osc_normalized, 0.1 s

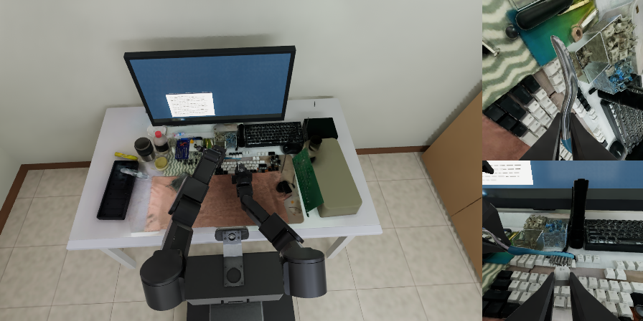R 607 -34 76, 99 11 -13, 11 -99 -1, 16. L 663 63 82, 55 -14 -83, 70 -45 54, 10. Camera -165 -21 1294, 55 -2 -84, -5 -100 -1

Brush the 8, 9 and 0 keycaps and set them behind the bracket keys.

[0.000, 0.000, 0.002, 0.000, 0.000, 0.000, 0.78, -0.009, -0.024, 0.001, 0.000, 0.000, 0.000, 1.00]
